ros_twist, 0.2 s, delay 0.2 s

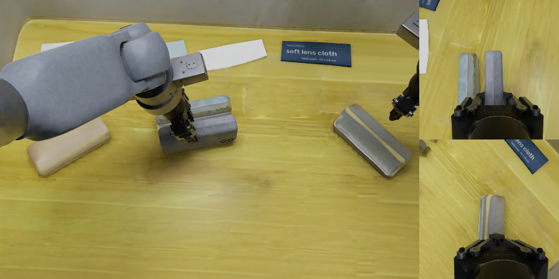R 433 -421 123, 7 6 -100, 50 -86 -2, 0. L 524 -57 66, -1 -27 -96, -100 5 0, 35. Camera 96 21 1005, 39 -10 -91, -25 -97 0

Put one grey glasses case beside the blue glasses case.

right_twist: {linear: {x: 0.001, y: 0.001, z: -0.003}, angular: {x: 0.00, y: 0.00, z: 0.00}}
right_gripper: {position: 0.000}
left_twist: {linear: {x: -0.002, y: 0.002, z: -0.004}, angular: {x: 0.00, y: 0.00, z: 0.00}}
left_gripper: {position: 0.000}
